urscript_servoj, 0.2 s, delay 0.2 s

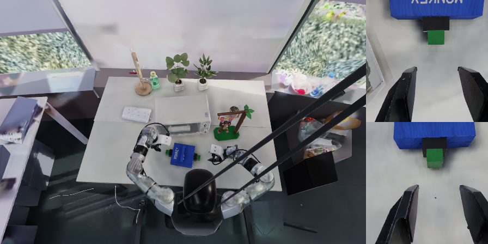R joints -78 -74 79 -10 58 19 39, 273 -78 72, 9 68 -73, 99 -15 -1, 40. L joints -86 71 -76 24 -21 4 -82, 309 200 91, -3 -24 -97, -99 13 -1, 40. Camera -84 47 1137, 47 3 -88, 5 -100 -1
servoj([-1.3637, -1.2919, 1.3816, -0.1802, 1.0156, 0.3353, 0.6823]) # right
rq_move(131) # right
servoj([-1.4989, 1.2307, -1.3342, 0.4159, -0.3655, 0.0625, -1.4342]) # left
rq_move(131) # left

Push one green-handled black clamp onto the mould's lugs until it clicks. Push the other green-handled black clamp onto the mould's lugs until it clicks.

halt
